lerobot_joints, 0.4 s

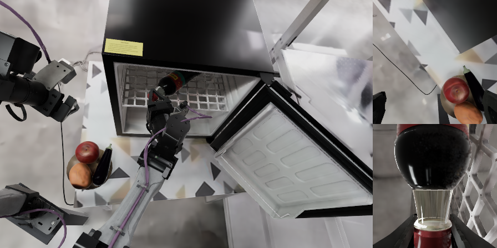R joints 4 87 60 17 -44 85, 437 -8 320, 67 73 -12, -10 -7 -99, 30. L joints 12 75 90 -78 7 12, 281 190 311, 48 -2 -88, -3 -100 1, 90. Camera 115 -163 871, 48 4 -88, 47 -85 22
{"right_j1.pos": 3.5, "right_j2.pos": 87.1, "right_j3.pos": 60.4, "right_j4.pos": 17.2, "right_j5.pos": -43.9, "right_j6.pos": 85.0, "right_grip.pos": 33, "left_j1.pos": 12.1, "left_j2.pos": 74.7, "left_j3.pos": 90.5, "left_j4.pos": -77.7, "left_j5.pos": 6.8, "left_j6.pos": 12.0, "left_grip.pos": 100}

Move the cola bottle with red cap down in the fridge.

{"right_j1.pos": 3.3, "right_j2.pos": 85.9, "right_j3.pos": 61.4, "right_j4.pos": 19.1, "right_j5.pos": -44.4, "right_j6.pos": 86.0, "right_grip.pos": 0, "left_j1.pos": 12.1, "left_j2.pos": 74.7, "left_j3.pos": 90.5, "left_j4.pos": -77.7, "left_j5.pos": 6.8, "left_j6.pos": 12.0, "left_grip.pos": 100}
